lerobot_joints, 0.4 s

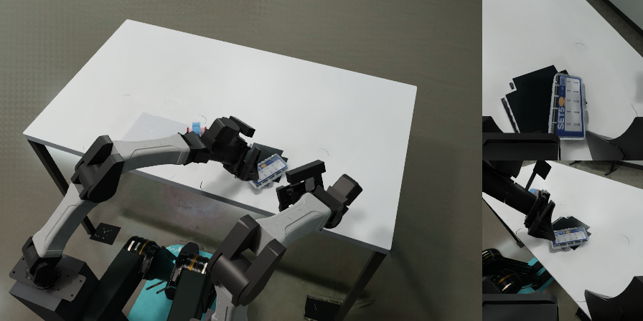R joints -26 96 69 -39 -51 -59, 369 -309 108, 57 59 -58, 71 -70 -2, 74. L joints -36 138 112 -15 7 -15, 476 -143 37, 52 -54 -66, -51 -82 27, 73. Camera -210 -371 1049, 57 21 -80, 34 -94 0
{"right_j1.pos": -25.8, "right_j2.pos": 96.4, "right_j3.pos": 69.2, "right_j4.pos": -39.4, "right_j5.pos": -50.8, "right_j6.pos": -59.3, "right_grip.pos": 100, "left_j1.pos": -36.3, "left_j2.pos": 138.2, "left_j3.pos": 112.0, "left_j4.pos": -15.4, "left_j5.pos": 7.4, "left_j6.pos": -14.9, "left_grip.pos": 98}

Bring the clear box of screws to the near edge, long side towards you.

{"right_j1.pos": -25.8, "right_j2.pos": 96.4, "right_j3.pos": 69.2, "right_j4.pos": -39.4, "right_j5.pos": -50.8, "right_j6.pos": -59.3, "right_grip.pos": 100, "left_j1.pos": -36.8, "left_j2.pos": 139.0, "left_j3.pos": 112.2, "left_j4.pos": -14.9, "left_j5.pos": 7.1, "left_j6.pos": -15.2, "left_grip.pos": 98}
